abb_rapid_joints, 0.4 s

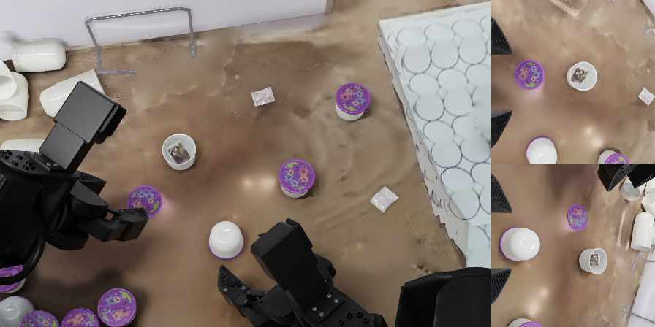R joints 4 -21 37 -133 -41 63 -39, 348 16 68, 62 34 -70, 48 -88 0, 57. L joints -60 57 -66 -114 85 68 16, 430 161 111, 29 -30 -91, -73 -69 0, 58. Camera 157 61 828, 38 -8 -92, -19 -98 0
T_ROB_R: MoveAbsJ [3.7,-20.7,37.4,-133.0,-41.3,62.8,-38.8], vmax, fine, tool0;
T_ROB_R: g_MoveTo 56.7;
T_ROB_L: MoveAbsJ [-59.6,56.8,-65.8,-114.5,84.8,67.6,15.8], vmax, fine, tool0;
T_ROB_L: g_MoveTo 58.0;

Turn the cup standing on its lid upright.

T_ROB_R: MoveAbsJ [0.4,-19.2,39.4,-126.4,-39.2,59.6,-36.3], vmax, fine, tool0;
T_ROB_R: g_MoveTo 57.7;
T_ROB_L: MoveAbsJ [-59.7,56.9,-65.6,-114.6,85.0,67.6,15.8], vmax, fine, tool0;
T_ROB_L: g_MoveTo 58.1;
